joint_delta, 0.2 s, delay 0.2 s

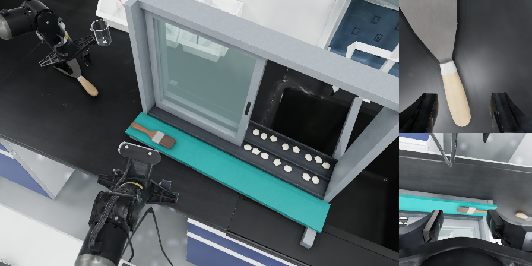R joints 14 49 -28 0 40 6, 205 -236 143, 57 16 -81, -19 98 6, 59. L joints -19 129 -110 1 64 -72, 478 139 80, 24 -4 -97, 76 -61 22, 41. Camera -34 -440 817, 51 18 -84, 39 -92 4

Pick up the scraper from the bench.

R500500500500500500501 L506513493531508481501
